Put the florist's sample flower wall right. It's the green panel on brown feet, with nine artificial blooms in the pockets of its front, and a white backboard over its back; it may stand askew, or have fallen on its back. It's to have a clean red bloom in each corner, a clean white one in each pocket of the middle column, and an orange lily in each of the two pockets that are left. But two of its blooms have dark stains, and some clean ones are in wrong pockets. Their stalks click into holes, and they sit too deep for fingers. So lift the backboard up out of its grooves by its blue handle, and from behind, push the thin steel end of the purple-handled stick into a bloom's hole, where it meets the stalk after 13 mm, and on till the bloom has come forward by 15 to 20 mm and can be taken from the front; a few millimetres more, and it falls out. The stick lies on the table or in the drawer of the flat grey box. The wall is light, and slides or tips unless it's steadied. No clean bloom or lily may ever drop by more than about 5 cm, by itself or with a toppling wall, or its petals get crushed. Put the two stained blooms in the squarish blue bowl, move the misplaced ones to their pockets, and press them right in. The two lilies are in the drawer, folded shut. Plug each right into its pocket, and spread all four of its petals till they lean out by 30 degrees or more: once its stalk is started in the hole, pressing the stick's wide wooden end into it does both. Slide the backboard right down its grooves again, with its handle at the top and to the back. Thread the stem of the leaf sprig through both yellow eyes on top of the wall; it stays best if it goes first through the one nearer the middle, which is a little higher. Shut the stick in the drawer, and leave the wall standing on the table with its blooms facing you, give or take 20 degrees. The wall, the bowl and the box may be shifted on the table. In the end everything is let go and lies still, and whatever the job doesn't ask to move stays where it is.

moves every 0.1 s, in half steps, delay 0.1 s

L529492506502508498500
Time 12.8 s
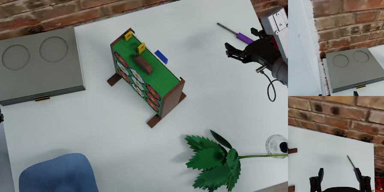C573 R563706353459558571586498551070e590700233 L406708306499559581600498502071e444697186

L559484511504516499500
L569482513506520499500
L569482513506520499500
L569482511504520499500
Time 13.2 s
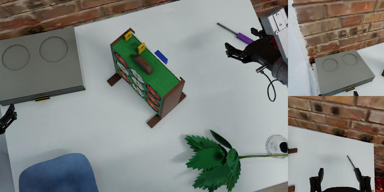C573 R563706353459558571586498551070e590700233 L417705308508556582600497492071e445697185

L571482511504520499500
L569482513506520499500
L571480513507520497500
L569480513507518497500
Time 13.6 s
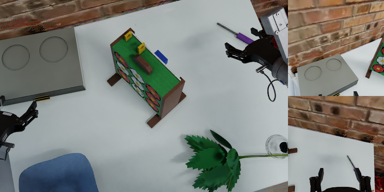C573 R563706353459558571586498551070e590700233 L430703310519553582598497479071e444697185

L569478513506520499500
L573478514506520499500
L568478515506520499500
L571478513506520499500
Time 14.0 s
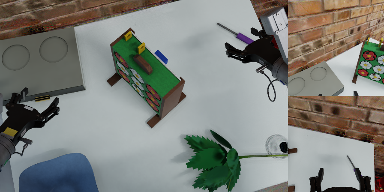C573 R563706353459558571586498551070e590700233 L446698313533549581593496465071e444697187

L569480513506520499500
L569480513507520497500
L569480513505520497500
L571480513504520499500
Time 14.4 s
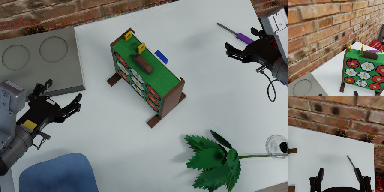C573 R563706353459558571586498551070e590700233 L460694315545545577587497451071e443698191

L569480513506518499500
L566482514506518499500
L569482513505520497500
L563482512505518497500
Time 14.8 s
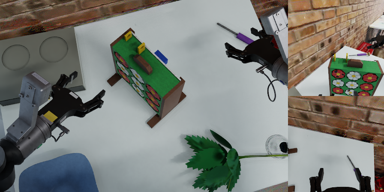C573 R563706353459558571586498551070e590700233 L474691318555542572580498440071e442698196

L541488510504512499500
L533490508504510499500
L533490506502510498500
L531492506502508500500
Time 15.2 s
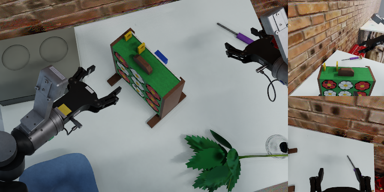C573 R563706353459558571586498551070e590700233 L483688320562539568574499433071e442698201

L526492505502506500500
L522494504502506498500
L517496505
L515496505500504500500
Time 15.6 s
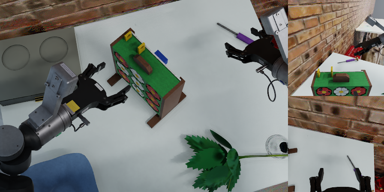C573 R563706353459558571586498551070e590700233 L488687320565538566571499430071e442698204

L514496503500504500500
L514496503502504500500
L514498503502504500500
L509498504
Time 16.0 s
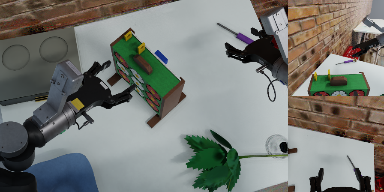C573 R563706353459558571586498551070e590700233 L490686321567538564569500428071e442698206

L504498503
hold
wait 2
L519512516
L536522527
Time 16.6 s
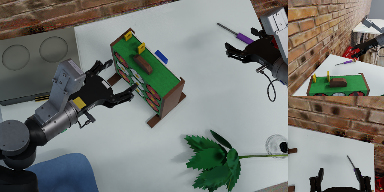C573 R563706353459558571586498551070e590700233 L492686322567538564569500427071e443698207

L531516520
L523510519
L523512521
L525512519
